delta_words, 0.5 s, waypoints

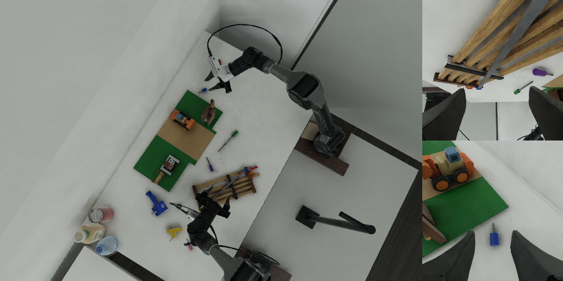R -1 1366 468, -73 64 -25, -36 -5 93, 38. L 34 1371 14, 37 71 60, -84 -1 54, 69. Camera 1440, 0 99 17, 100 0 0

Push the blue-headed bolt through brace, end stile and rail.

R left 1 down 16 away 9 tipnear 1 ccw 4 tipright 6 open 1 L right 1 tipaway 0 open 1
